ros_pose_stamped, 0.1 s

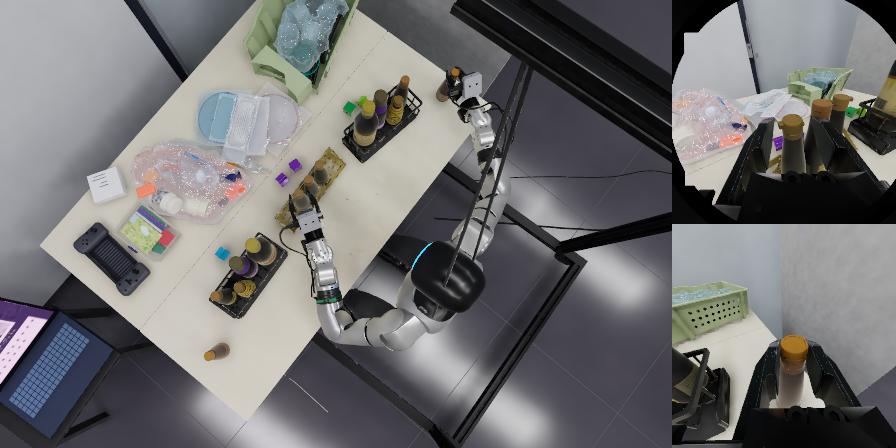R 298 -521 140, 84 -52 -13, -52 -85 0, 24. L 410 20 154, 85 -52 -4, -52 -85 -2, 42. Camera 157 174 1410, 10 -12 -99, -78 -62 0
right_pose: {position: {x: 0.2976, y: -0.5214, z: 0.1401}, orientation: {x: 0.724, y: -0.206, z: 0.634, w: 0.177}}
right_gripper: {position: 0.0244}
left_pose: {position: {x: 0.4097, y: 0.0204, z: 0.1545}, orientation: {x: 0.693, y: -0.200, z: 0.669, w: 0.180}}
left_gripper: {position: 0.0418}

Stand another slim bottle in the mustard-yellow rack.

right_pose: {position: {x: 0.2991, y: -0.5202, z: 0.1391}, orientation: {x: 0.726, y: -0.202, z: 0.633, w: 0.177}}
right_gripper: {position: 0.0000}
left_pose: {position: {x: 0.3868, y: 0.0433, z: 0.1651}, orientation: {x: 0.703, y: -0.178, z: 0.665, w: 0.178}}
left_gripper: {position: 0.0595}
